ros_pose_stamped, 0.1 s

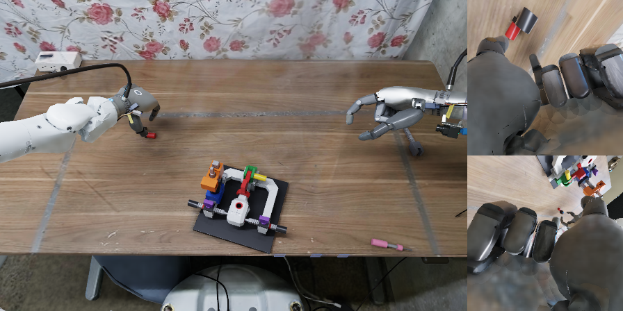R 493 -283 263, -32 66 -68, -95 -21 23, 44, tips -55 -127 240, -53 -181 241, -18 -133 140, 0 -134 138, 15 -145 126. L 660 250 74, 13 21 -97, 98 -20 8, 37, tips -64 140 220, -64 187 220, -27 150 121, -12 153 121, 8 162 108. Camera 32 1 866, 55 -1 -84, -1 -100 0
right_pose: {position: {x: 0.4933, y: -0.2835, z: 0.2630}, orientation: {x: -0.686, y: 0.607, z: 0.369, w: 0.157}}
right_gripper: {position: 0.0437}
right_thumb: {thumb_x: -0.0549, thumb_y: -0.1268, thumb_z: 0.2400}
right_index: {index_x: -0.0534, index_y: -0.1808, index_z: 0.2408}
right_middle: {middle_x: -0.0181, middle_y: -0.1334, middle_z: 0.1395}
right_ring: {ring_x: 0.0003, ring_y: -0.1338, ring_z: 0.1377}
right_little: {little_x: 0.0150, little_y: -0.1445, little_z: 0.1258}
left_pose: {position: {x: 0.6601, y: 0.2501, z: 0.0741}, orientation: {x: -0.767, y: -0.629, z: -0.118, w: 0.042}}
left_gripper: {position: 0.0374}
left_thumb: {thumb_x: -0.0643, thumb_y: 0.1402, thumb_z: 0.2200}
left_index: {index_x: -0.0644, index_y: 0.1874, index_z: 0.2203}
left_middle: {middle_x: -0.0274, middle_y: 0.1497, middle_z: 0.1209}
left_ring: {ring_x: -0.0117, ring_y: 0.1528, ring_z: 0.1208}
left_little: {little_x: 0.0077, little_y: 0.1623, little_z: 0.1082}

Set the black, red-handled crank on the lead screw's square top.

right_pose: {position: {x: 0.4932, y: -0.2836, z: 0.2628}, orientation: {x: -0.686, y: 0.607, z: 0.369, w: 0.157}}
right_gripper: {position: 0.0459}
right_thumb: {thumb_x: -0.0549, thumb_y: -0.1271, thumb_z: 0.2400}
right_index: {index_x: -0.0531, index_y: -0.1800, index_z: 0.2407}
right_little: {little_x: 0.0149, little_y: -0.1447, little_z: 0.1258}
left_pose: {position: {x: 0.6659, y: 0.2481, z: 0.0695}, orientation: {x: -0.765, y: -0.633, z: -0.115, w: 0.038}}
left_gripper: {position: 0.0397}
left_thumb: {thumb_x: -0.0643, thumb_y: 0.1404, thumb_z: 0.2200}
left_index: {index_x: -0.0643, index_y: 0.1871, index_z: 0.2202}
left_middle: {middle_x: -0.0274, middle_y: 0.1498, middle_z: 0.1208}
left_ring: {ring_x: -0.0117, ring_y: 0.1527, ring_z: 0.1209}
